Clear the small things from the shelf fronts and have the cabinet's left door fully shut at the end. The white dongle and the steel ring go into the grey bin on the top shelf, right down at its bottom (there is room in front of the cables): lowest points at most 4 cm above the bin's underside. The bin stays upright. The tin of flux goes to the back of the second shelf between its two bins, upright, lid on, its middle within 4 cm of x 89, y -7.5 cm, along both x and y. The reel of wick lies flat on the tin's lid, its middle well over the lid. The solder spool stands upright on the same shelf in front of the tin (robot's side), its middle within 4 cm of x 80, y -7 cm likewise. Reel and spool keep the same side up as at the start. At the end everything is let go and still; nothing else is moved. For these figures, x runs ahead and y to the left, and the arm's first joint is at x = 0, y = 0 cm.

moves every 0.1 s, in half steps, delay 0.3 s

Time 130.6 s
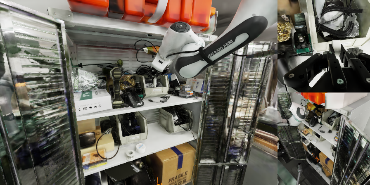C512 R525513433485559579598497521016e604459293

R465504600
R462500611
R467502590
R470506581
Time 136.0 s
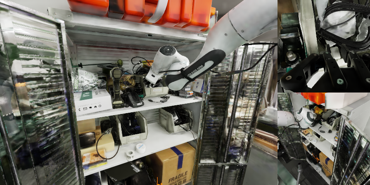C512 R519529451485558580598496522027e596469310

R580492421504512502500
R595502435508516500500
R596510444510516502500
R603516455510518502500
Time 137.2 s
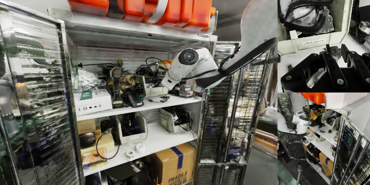C512 R548528439500543590600493504027e606459294

R587518470513514505500
R598520470515516505500
R580518468510514504500
R581524472510514504500
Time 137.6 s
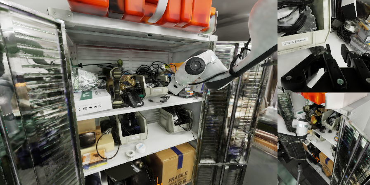C512 R559530439506536593600493496027e608458292

R585528480513514505500
R595534484515516505500
R601546493514516503500
R599552500514516503500
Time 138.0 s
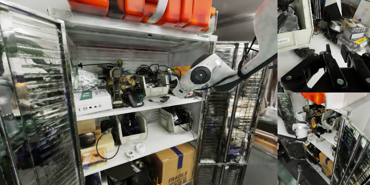C512 R570532439513528595599494488027e609457291

R590558505513514505500
R566552503508510503500
R556550504506510503500
R548544504506508503500
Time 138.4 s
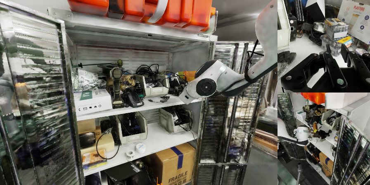C512 R584537441521519596598496480027e609458292

R545540504506508503500
R541538502504506504500
R537534501503506503500
R533530499
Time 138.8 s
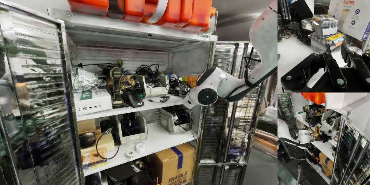C512 R590541443525515596597497475027e608459296

R530526499
R528526498500504503500
R528524501503504503500
R528526501
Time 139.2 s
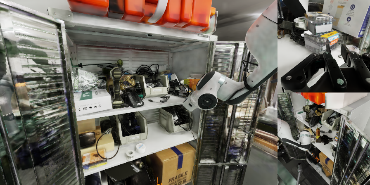C512 R594544444527513595596498473027e607460298

R521524499
R518522496
R514516495
R513514496
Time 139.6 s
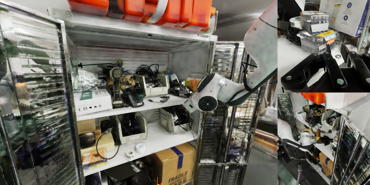C512 R596546445528511595596498472027e606461300

R513512496
R511514495
R511514495
R507512493
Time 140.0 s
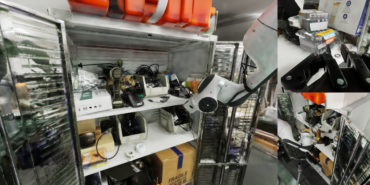C512 R597546445529511595596499471027e606461300

R504508493
R502504493
R500502494
R499500496
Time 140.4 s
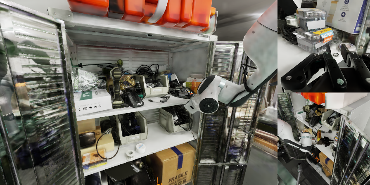C512 R598547445529512595596499471027e606462301

R499498496
R499498496
R499498496
R499496496
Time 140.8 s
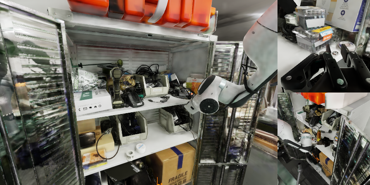C512 R598548445529512595596499471027e606462301

R497496497
R499496499
R499496499
R500496497
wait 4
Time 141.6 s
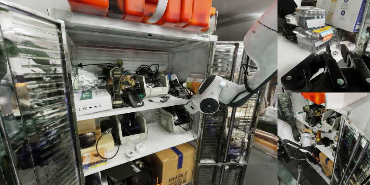C512 R598548444529512595596499471027e607461300

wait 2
R507504513
R514508523
R518512530
R520514536
R513516537
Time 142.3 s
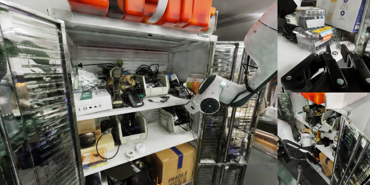C512 R599547444528512595596499472027e607461300

R506522536
R501526533
R498530530
R498530527
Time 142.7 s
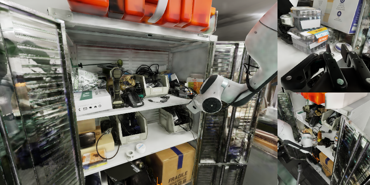C512 R602548446529512595596498471027e607462301

R498530527
R501528527
R499522525
R501516524
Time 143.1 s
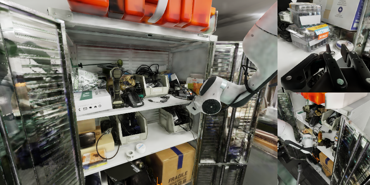C512 R601551447528513595596498472027e606463303

R501510524
R501508524
R499508523
R499510523
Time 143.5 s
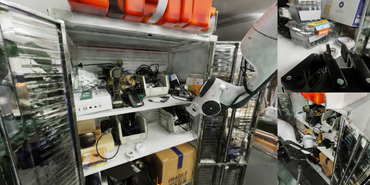C512 R602552447528513595596499472027e606463304

R499510520
R500508514
R500508508
R501508501
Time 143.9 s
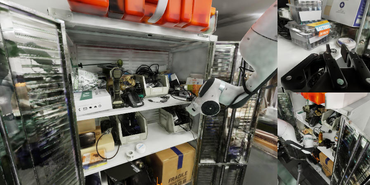C512 R601552449528513595596499472027e605464305

R500508497
R502508496
R500508494
R500508494
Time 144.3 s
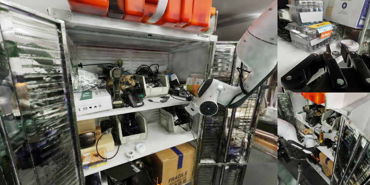C512 R601552450528512595596499471027e605465306

R500508494499500501472
R500508494499500501472
R500508494497500500475
R497508494497500500485
R497508494497500500486
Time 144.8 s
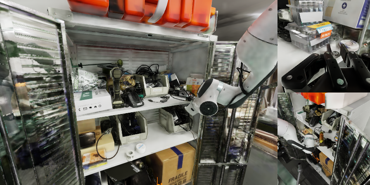C512 R602552450529511595596499471015e605465307

R497508494497500500486
R497508494497500500486
R497508494
R497508494
R497508494
R497508494
R497508494
R497508494
R497508494
R497508494
R497508494
R497508494
R497508494
R497508494
R497508494
R497508494
R498494483
R498478474
R493462460
R486444447
R466420433492498497490
R451398422489498497490
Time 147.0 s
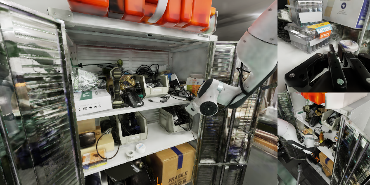C512 R602552450529511595596499471014e605464305

R433386423483496494490
R423384427479494492490
R418400448472492491490
R416418470468490489490
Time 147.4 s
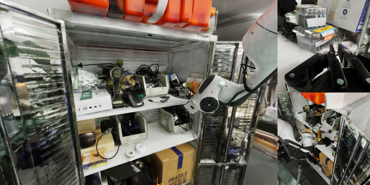C512 R596545444528515595596497473014e607461299

R432438484473490489490
R428446505473488489490
R422454519469486488490
R422458525468486489490
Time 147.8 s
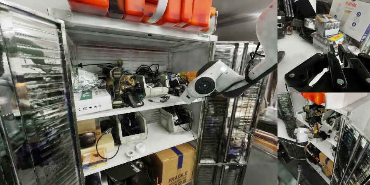C512 R584535439525528593597490477014e610458292

R413456536468486489490
R406460543466484488490
R407462541469484488490
R404462544469482488490
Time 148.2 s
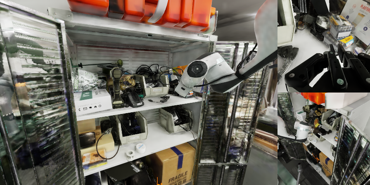C512 R575532441523541588597482484014e609458293

R401462547469482488490
R414464543475484491490
R415464547478486491490
R415466550480490491490
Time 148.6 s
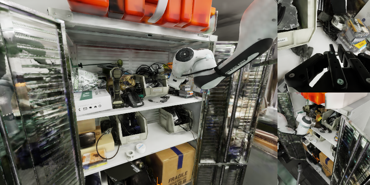C512 R562530446520555581597475493014e605461298

R434468541486492491490
R434472544492494494490
R432474548493494496490
R432476551494496497490
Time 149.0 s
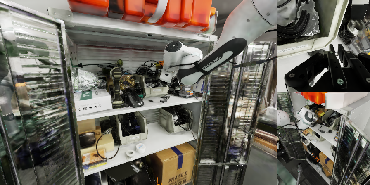C512 R551529452518563576596472501014e600465304

R431478552494496497490
R445488544490496498490
R462494536486494500490
R477498528483494500490
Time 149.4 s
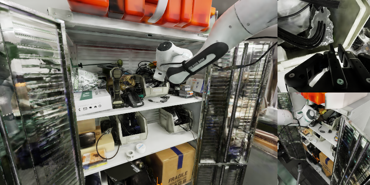C512 R544530458518564575595470503014e595471311

R488500525480492499490
R491498522480492499490
R490494518482492501490
R487490515484492501490
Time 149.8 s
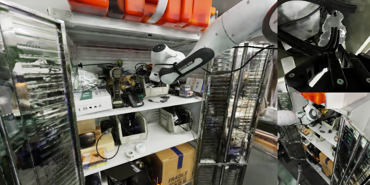C512 R541535462518569570595470505014e592476317

R486488511486490500490
R486486508487490501490
R484486507487492501490
R486484505487492501490
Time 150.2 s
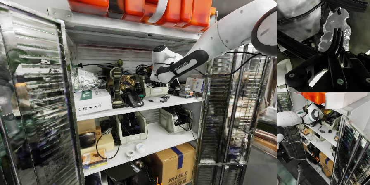C512 R541539465517574565595470509014e591480321

R484484504489492503490
R484484504491492503490
R484484504494492503490
R486484502494494503490
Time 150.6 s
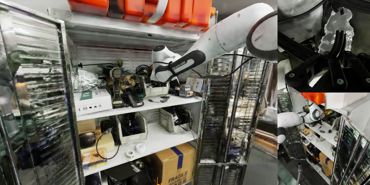C512 R541539466517577561595471511014e591482323

R484484501496494501490
R486484500496494501490
R486484500496494501514e508504506
R490486498499494501509e511502506
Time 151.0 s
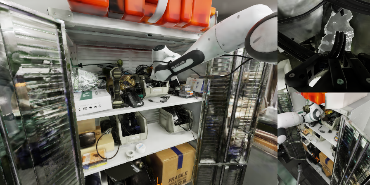C512 R541539466516578560595471512014e591483324

R496486498500496500509
R503488500
R504492499
R503494497
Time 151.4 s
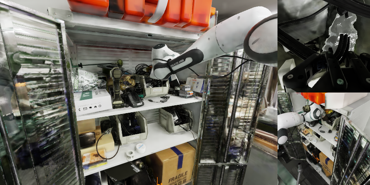C512 R539538467513580559595474515022e592484325

R502496496
R503496497
R503498497
R503498497
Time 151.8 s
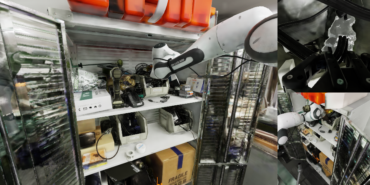C512 R539538467513579560595472516023e592484325

R503498497
R502498496
R502498496
R502500496
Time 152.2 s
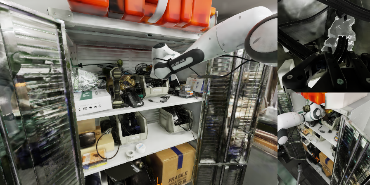C512 R539538467514579560595471516023e592484325

R502500496
R502500496
R502500496
R502500496
